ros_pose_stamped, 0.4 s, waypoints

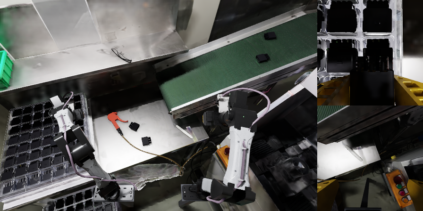R 274 -276 316, 50 -1 -87, 1 -100 2, 94. L 400 502 111, 44 16 -88, 33 -94 0, 50. Camera -117 21 983, 57 -2 -82, -1 -100 2
right_pose: {position: {x: 0.2739, y: -0.2763, z: 0.3164}, orientation: {x: 0.966, y: 0.007, z: 0.258, w: 0.009}}
right_gripper: {position: 0.0940}
left_pose: {position: {x: 0.3997, y: 0.5025, z: 0.1112}, orientation: {x: -0.956, y: -0.163, z: -0.238, w: 0.043}}
left_gripper: {position: 0.0495}

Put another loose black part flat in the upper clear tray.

right_pose: {position: {x: 0.2739, y: -0.2763, z: 0.3164}, orientation: {x: 0.966, y: 0.007, z: 0.259, w: 0.009}}
left_pose: {position: {x: 0.3987, y: 0.5023, z: 0.1059}, orientation: {x: -0.957, y: -0.163, z: -0.236, w: 0.042}}
left_gripper: {position: 0.0075}
